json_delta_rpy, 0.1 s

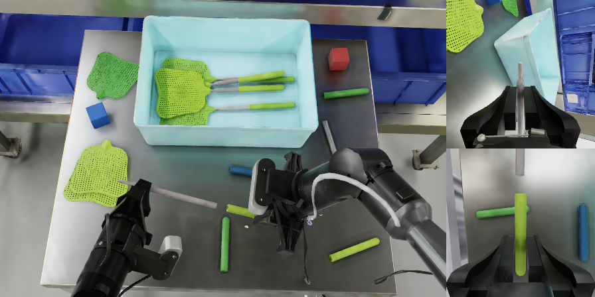R 241 -74 88, 0 46 -89, 99 -12 -7, 12. L 262 118 129, 89 -18 -43, 37 -28 89, 8. Camera 16 9 842, 41 -2 -91, 2 -100 3

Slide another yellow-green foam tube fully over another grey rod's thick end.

{"right": {"position": {"x": -0.6, "y": 1.6, "z": 0.5}, "rotation": {"roll": 0.0, "pitch": 0.1, "yaw": -0.2}, "grip": 0.07}, "left": {"grip": 0.00}}
